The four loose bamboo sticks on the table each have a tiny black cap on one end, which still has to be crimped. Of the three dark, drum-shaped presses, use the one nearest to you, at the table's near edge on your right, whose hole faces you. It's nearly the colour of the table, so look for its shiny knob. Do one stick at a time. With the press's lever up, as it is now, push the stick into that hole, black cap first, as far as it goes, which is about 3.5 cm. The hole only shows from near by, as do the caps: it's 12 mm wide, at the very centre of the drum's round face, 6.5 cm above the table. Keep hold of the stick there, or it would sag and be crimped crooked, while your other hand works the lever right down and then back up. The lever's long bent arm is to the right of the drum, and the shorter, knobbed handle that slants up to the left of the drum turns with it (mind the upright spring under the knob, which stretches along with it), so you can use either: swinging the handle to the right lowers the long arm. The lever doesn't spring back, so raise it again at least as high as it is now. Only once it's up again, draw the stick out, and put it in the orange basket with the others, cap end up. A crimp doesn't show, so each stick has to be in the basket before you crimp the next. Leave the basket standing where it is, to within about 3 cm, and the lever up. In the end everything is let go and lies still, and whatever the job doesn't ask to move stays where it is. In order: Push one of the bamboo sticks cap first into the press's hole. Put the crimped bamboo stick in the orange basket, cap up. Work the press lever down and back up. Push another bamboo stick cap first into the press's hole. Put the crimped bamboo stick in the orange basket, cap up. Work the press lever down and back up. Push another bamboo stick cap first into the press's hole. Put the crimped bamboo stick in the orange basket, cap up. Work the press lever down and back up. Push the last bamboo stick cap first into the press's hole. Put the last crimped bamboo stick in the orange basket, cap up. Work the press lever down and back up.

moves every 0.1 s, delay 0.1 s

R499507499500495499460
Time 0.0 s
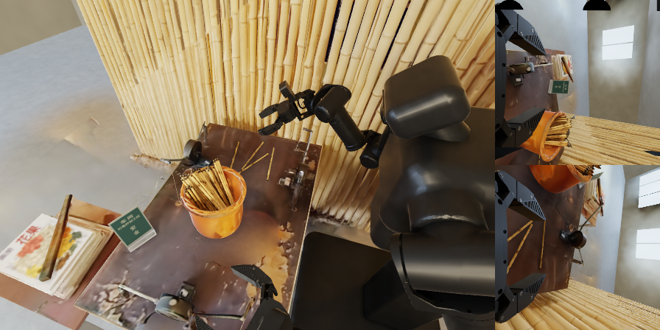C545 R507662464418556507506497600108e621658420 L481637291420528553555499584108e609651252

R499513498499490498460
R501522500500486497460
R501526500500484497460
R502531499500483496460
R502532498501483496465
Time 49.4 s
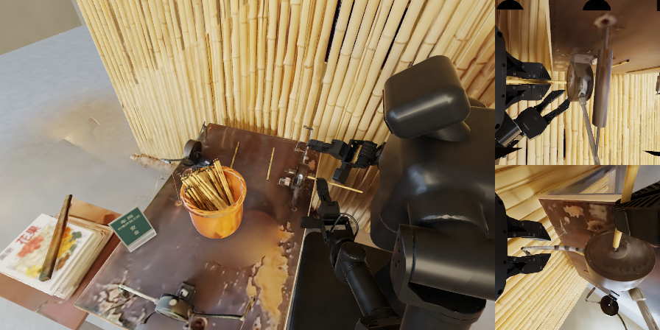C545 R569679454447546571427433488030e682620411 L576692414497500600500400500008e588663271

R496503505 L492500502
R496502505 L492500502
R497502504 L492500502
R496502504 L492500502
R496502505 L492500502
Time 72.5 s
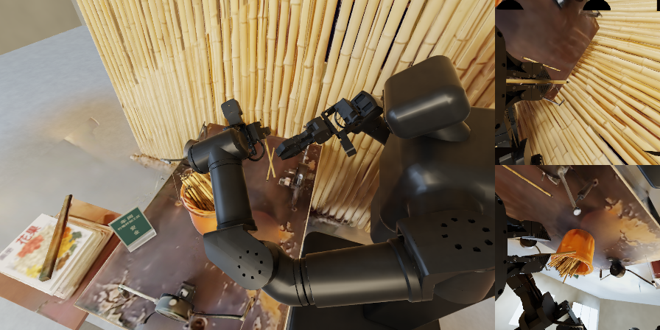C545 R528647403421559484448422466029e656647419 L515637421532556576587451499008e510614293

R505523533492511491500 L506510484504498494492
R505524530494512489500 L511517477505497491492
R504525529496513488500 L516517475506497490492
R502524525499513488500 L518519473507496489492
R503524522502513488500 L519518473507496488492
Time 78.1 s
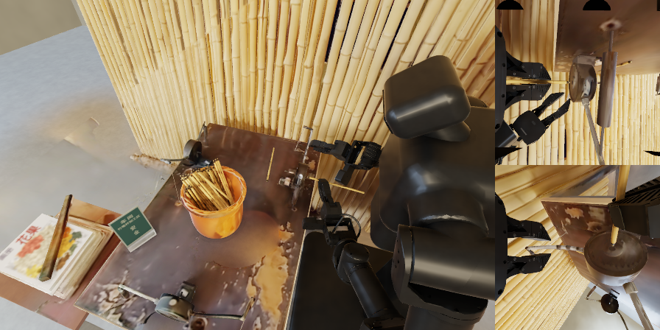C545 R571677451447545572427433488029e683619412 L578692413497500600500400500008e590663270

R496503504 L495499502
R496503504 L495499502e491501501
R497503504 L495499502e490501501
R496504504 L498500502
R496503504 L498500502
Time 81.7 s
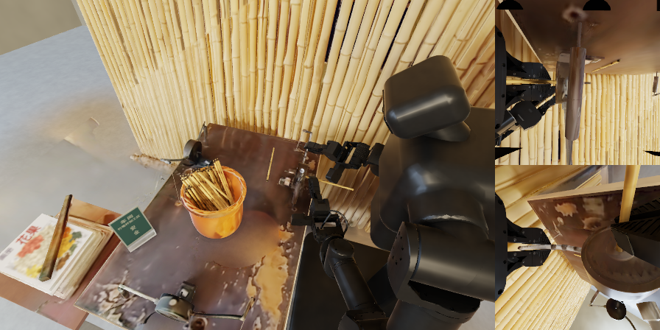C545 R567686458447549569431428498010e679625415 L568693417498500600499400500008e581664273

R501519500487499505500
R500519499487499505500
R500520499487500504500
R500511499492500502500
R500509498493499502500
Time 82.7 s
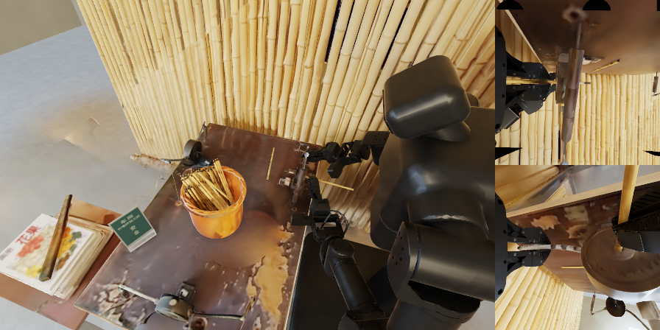C545 R567701458440562550440423524010e680618423 L568693417498500600499400500008e581664273

R500506498496500501500
R500507498495500501500
R500505498497499501500
R500503499498499501500
R500504498498500501500
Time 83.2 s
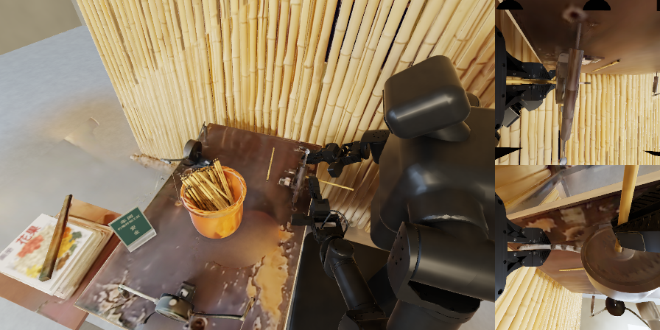C545 R566703457438564546442423528010e680618423 L568693417498500600499400500008e581664273

R500504498498500500500
R500503498498500500500
R500502499
R501502499
R501502499
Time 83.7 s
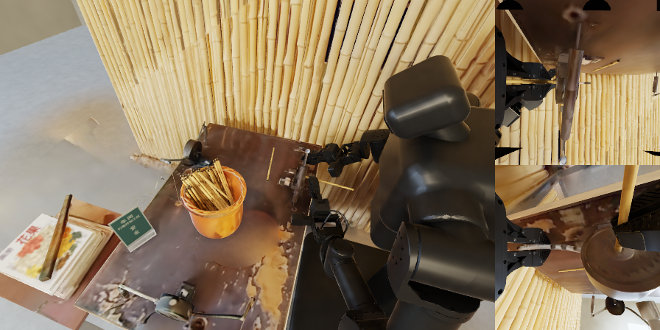C545 R566704457437564544443423530010e680617423 L568693417498500600499400500008e581664273

R501502499
R501502499
R501502499
R501502499
R501502499
R501496500503500498500
R502489502508500496500
R502483503512500495500
R502480503514500494500
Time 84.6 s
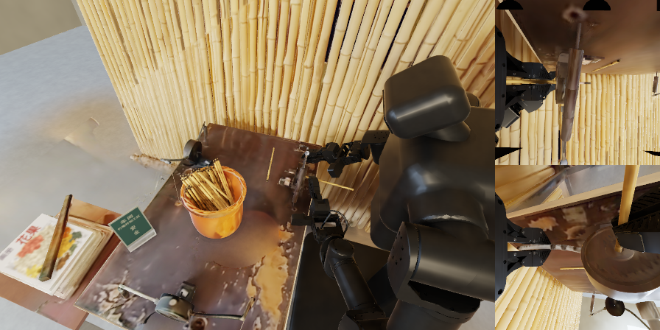C545 R567701458439562549440423523010e680618423 L568693417498500600499400500008e581664273

R502479502514500494500
R501479501514501495500
R501479500514501495500
R501479499514501495500 Le493500500
R500479498514501494500 Le493500500
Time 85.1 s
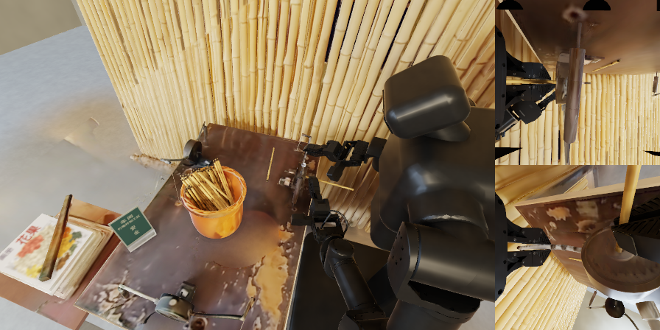C545 R567689459445552565433426502010e678622420 L568692417498500600499400500008e581664273

R500480497514501494500
R500484497511501496500
R500488497509501497500
R500494499505500498520
R501499500501500499520
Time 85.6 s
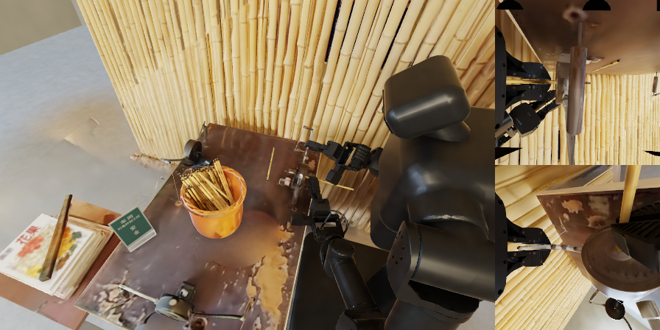C545 R566681457449542575427432488011e678627414 L568693417498500600499400500008e580664273

R503499497500500500519 L509500497
R505497495500501500509 L518500493
R506496493 L529500490
R506496493 L536501488
R506496492498501500500 L526496482502505507491
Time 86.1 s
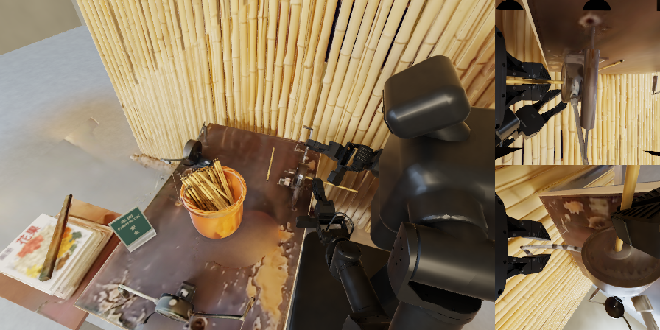C545 R568679455449541575427433487031e679626412 L573693415497500600501400500009e582663270

R505495491 L515490477504507514491
R503493490497501500500 L502487476505506518492
R502493489496502499500 L501484479505506518492
R501493488495502499500 L498483479504505518492
R500493489495502500500 L495481480503504519492
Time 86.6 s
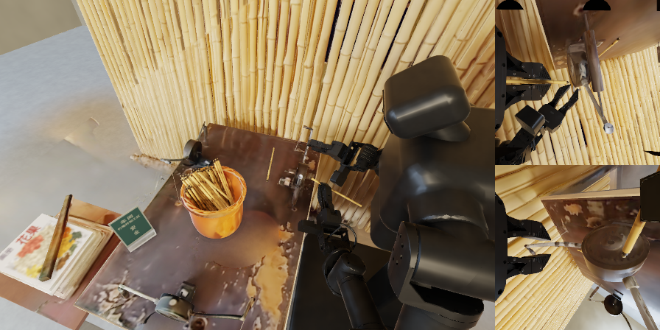C545 R569676450450545574426433491032e680625410 L576687404506494600528404493008e577661261

R497493490494502500500 L494479481503503519492
R494494491493502500500 L492477481503502519492
R491492492492503500500 L489477481503501519492
R491493492492503500500 L486476482502500519492
R489493493492503501500 L484475484502499518492e493487480
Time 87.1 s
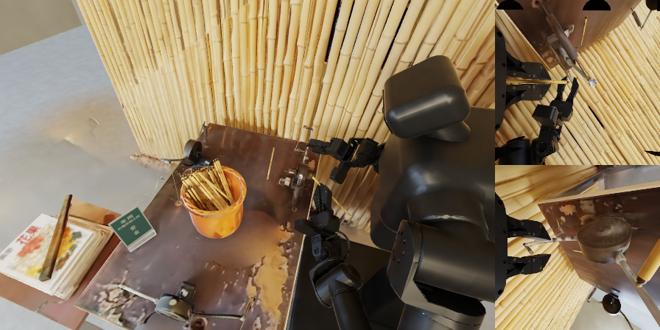C545 R567673446454554571425433502032e679627408 L570677394511493599559420488008e569655250

R489496494492503500500 L483473485502498518492e494487481
R488496495492502501500e488515506 L482475485501497517492
R488495496492502501500e487515509 L482475486501497516492
R488496496492502500500 L481474488501496515492
R487497496493502501500 L480474489501496515492
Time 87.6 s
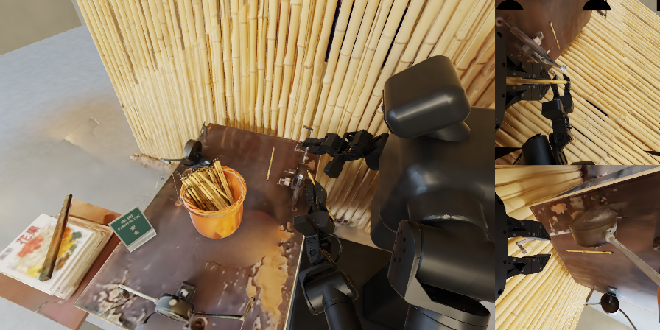C545 R562672442457564564425435515032e674633408 L560664386507494600582443491008e564648241

R488498498493502501500 L480475489501495515492
R489500499492502500500e483515510 L478475490501495514492
R488499500492502501500e482515512 L479476491500495513492
R486499501493502501500 L477475492500494513492e497489490
R492499501496502501500 L477475493501493513492e499490491
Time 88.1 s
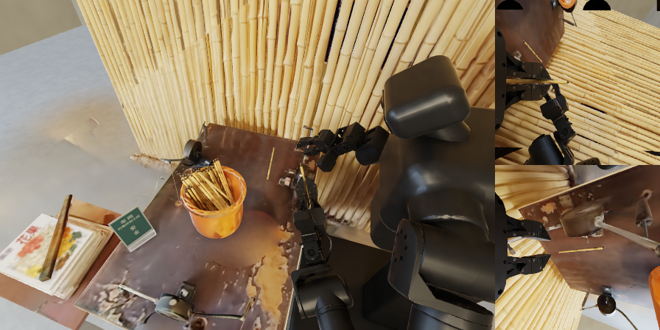C545 R556673440459573555425439526032e667641411 L547651381498494600594467500008e559641235

R497498502 L477477493500492512492
L477478493500493511492
L476477494500493511492
L475478495500492510492
L476478495500491509492
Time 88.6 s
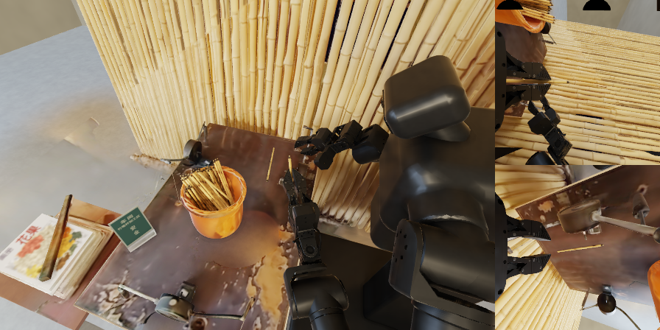C545 R554672441459574554426439528032e664643411 L534639377485492599598487514008e557636231

L475479496500491509492
L475480496500491509492
L473480497500490508492
L473480497500490507492e500502501
L473481498500490507492e500504503
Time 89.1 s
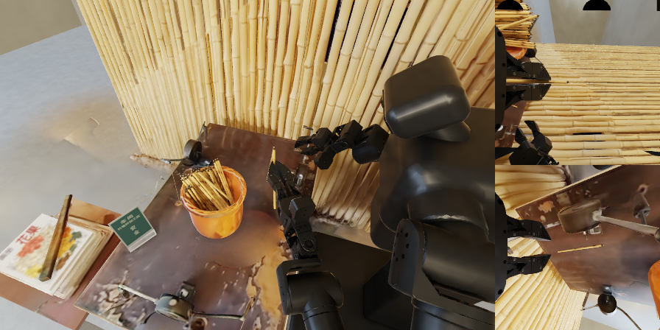C545 R555672441459574554426439528032e664643411 L519628375469489594595502531008e554633230

L472482498500489506492
L471483499500489506492
L471482499501488505492
L470485499501487504492
L470486500501487503492
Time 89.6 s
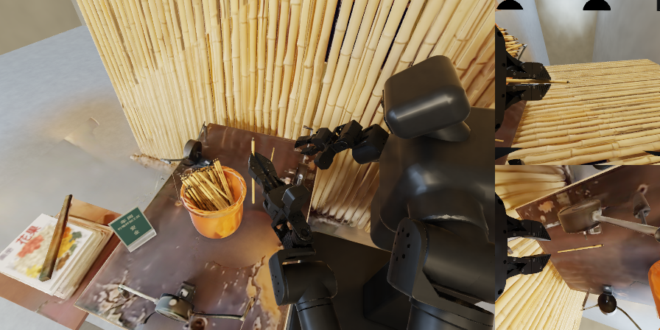C545 R555672441459574554426439528032e664643411 L503619373451484586585511551008e553636234

L468488501501486502492
L467490501501485501492e500522523
L467495501501484499492e502525528
L465499500502483497492
R489507500492500500500 L468506501503483495492
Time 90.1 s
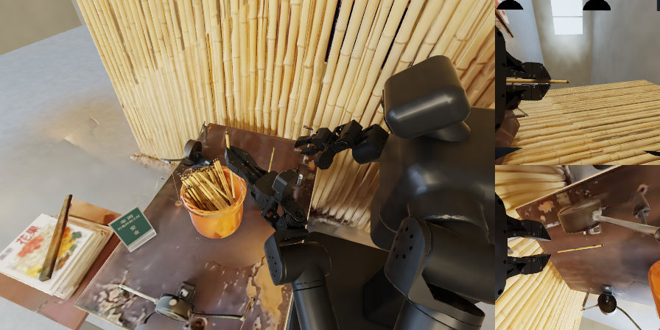C545 R555672441459574554426439528032e663643412 L485614372429481568568511573008e552646245

R479513501484501500500 L470512503503483493492
R473513509483501500500 L476521504503484490492
R474515512483501500500 L479525503503485489492
R476516515484501500500 L485532503503487488492
R478516515483500500500 L488535503503488487492
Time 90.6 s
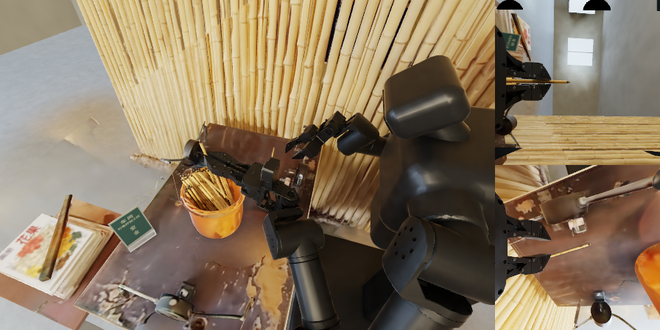C545 R545681441461587529425451545032e653649418 L470621371410489542543497590008e554656263

R480516516483499499500 L493538503503490487492e521515529
R481514518484499499500 L497539502502492489492e521512523
R482513518483499499500e480497527 L498537500502494490492
R483512518483499498500e480495529 L499533500502495491492
R485510518484499498500 L501528500501496493492
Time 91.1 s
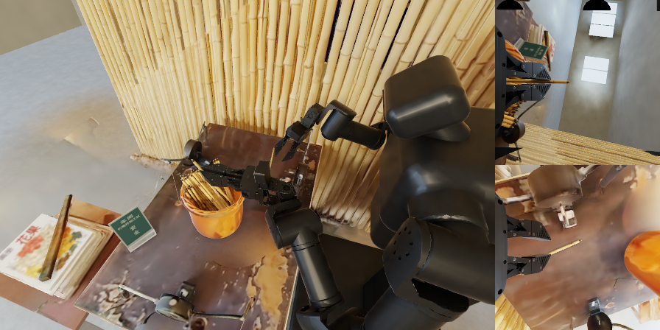C545 R536690445463593497423471557032e643649429 L466637371404505527526485595008e561662275

R485510515484499498500 L502526501501498495492
R491505511491500499500e488493519 L503517501500499497492
R492503509493500499500e491490521 L503515502499500497492e496499496
R494506506490499497500 L503514502500500498492e494498496
R494505506493499498500 L503510503
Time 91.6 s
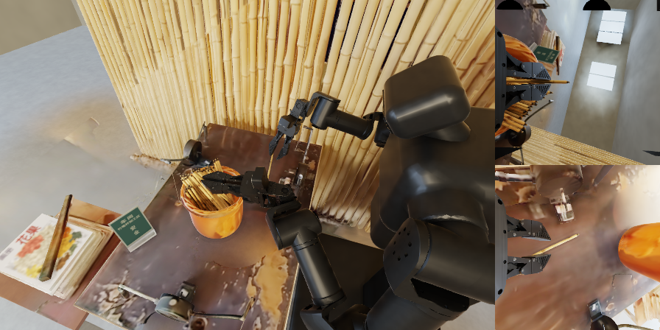C545 R530694449466591475421488561032e635647438 L466645370403511523521481596008e563663277

R494503505494499499500 L504511503499500498492
R495504503493499499500e493490516 L503510502
R496504505495499499500e496488518 L503509503
R498505505497499498500 L504510503e496498496
R497505502496499499500 L504510503e495498496
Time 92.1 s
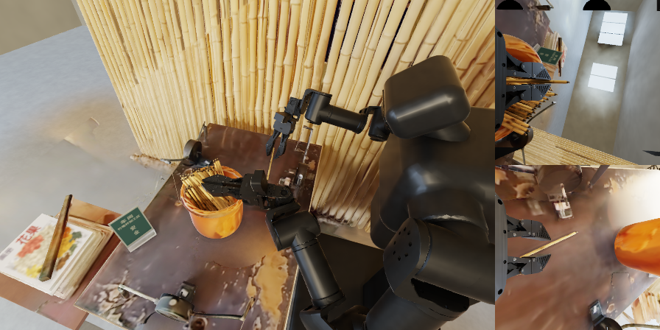C545 R528696451468588464421496561032e631644444 L466649370403512522520480596008e563662276

R498503501497499499500 L503508503
R499504501e499492510 L504507503
R499505500498499499500e500491510 L503507503
R502504502 L503507503
R501502501 L504506502
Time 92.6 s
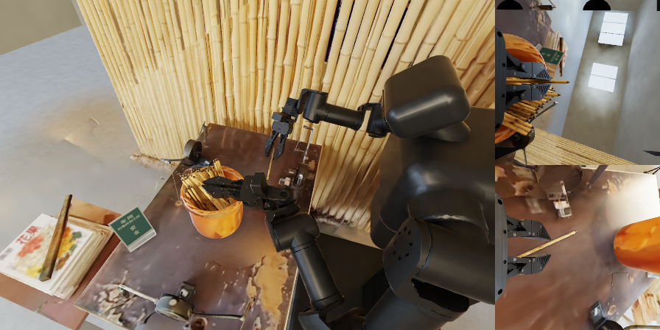C545 R527698452470586460420500560032e629642446 L466651370403512522520480596008e562662275

L504504503
L504503503
L504503503
L504503503
L503502502
L501501501
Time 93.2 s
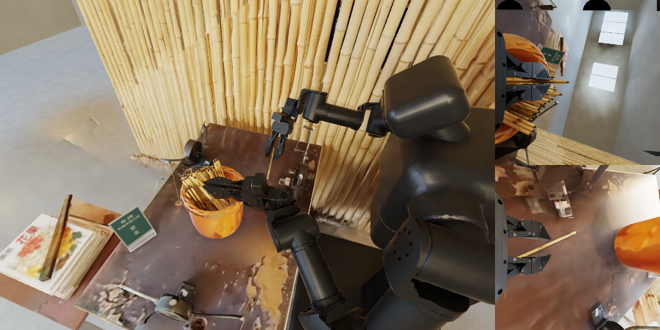C545 R527698452470586460420500560032e629642447 L467652371403512523520481596008e562662275

hold
hold
R499506500 L501500500501500499514
R498513499500499500500 L501500500501500499512
R499517499 L500500500500500500510
R500517499
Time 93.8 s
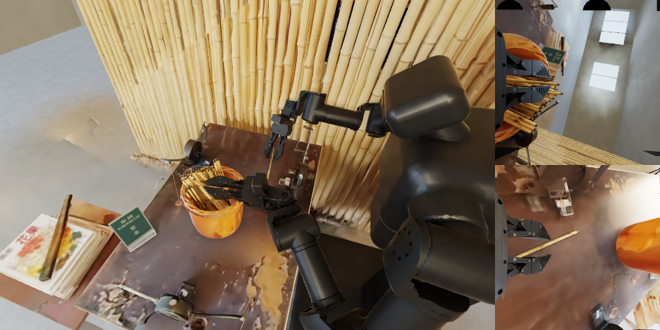C545 R526701452470587459419500559032e628642447 L467652371404513523520480596017e562662275

R500512499500500500492 L503496498500500500511
R500508499500500500492e501498502 L507493498500500500511e495498495
R499504500500500500483e501497503 L513489498501500499508e496498493
R501502501501500500487 L517486500
R500500500500500500478 L519489507504505498500
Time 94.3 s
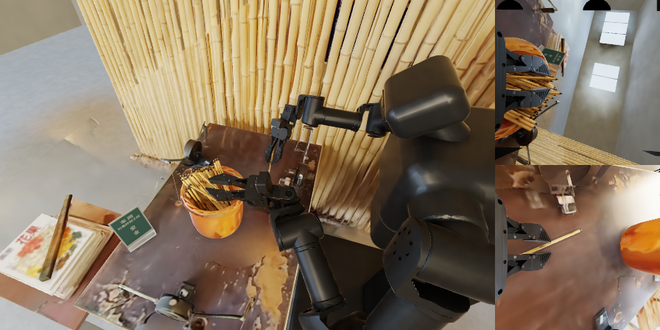C545 R526706452471587459419500559020e628642447 L470649370404513523520480596028e562662273

R500500500500500500483 L520497513505508496500
R500500501500500500490 L520501515506509495500
R500500500500500500492 L520501516506509495500
R500491498501500501492 L520502516506509495500
R499482497501501503492 L520502516506509495500
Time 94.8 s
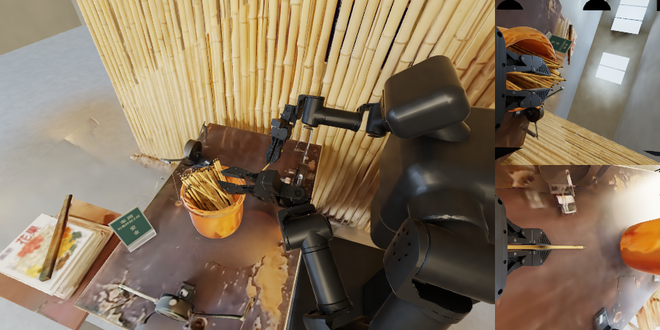C545 R526705451470586460419500559008e629642446 L480648377409517537531469590028e564662271

R496480489502503510492 L519502516506508495500
R494483480503506516492 L519501516506508495500
R497485473501506518492 L520501517506509495500
R498484474500505518492 L519501517506509495500
R500483477499506519492 L519501516506508494500
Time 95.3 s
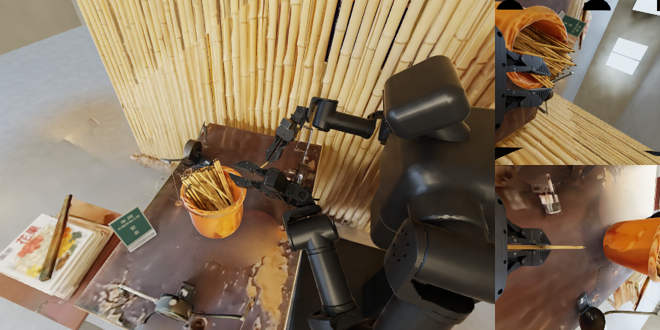C545 R523696443448578465426479564008e640646437 L489648386417520553541457580028e566662270

R501482477497506519492 L519501516506508494500
R504481479494505518492 L520500517506509495500
R504478482493504517492 L519500516506509495500
R507477486491504516492 L519500515506508495500
R508475487489503516492 L518500515505508495500
